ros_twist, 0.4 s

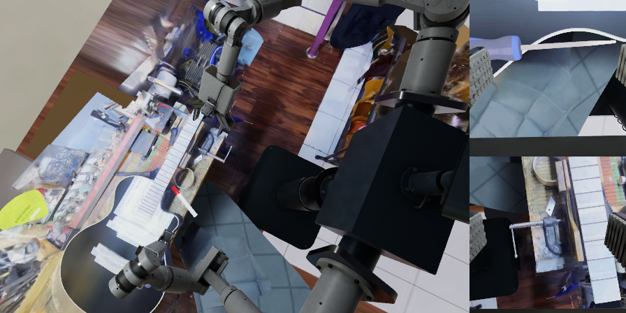R 470 14 239, 7 49 -87, 99 -13 1, 81. L 425 426 142, 2 -2 -100, 2 -100 2, 81. Base. Camera 291 178 1014, 8 -15 -99, -89 -45 0

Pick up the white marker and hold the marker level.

right_twist: {linear: {x: 0.000, y: 0.000, z: 0.000}, angular: {x: 0.00, y: 0.00, z: 0.00}}
right_gripper: {position: 0.081}
left_twist: {linear: {x: 0.000, y: 0.000, z: 0.000}, angular: {x: 0.00, y: 0.00, z: 0.00}}
left_gripper: {position: 0.081}
cmd_vel: {linear: {x: 0.048, y: -0.006}, angular: {z: 0.000}}
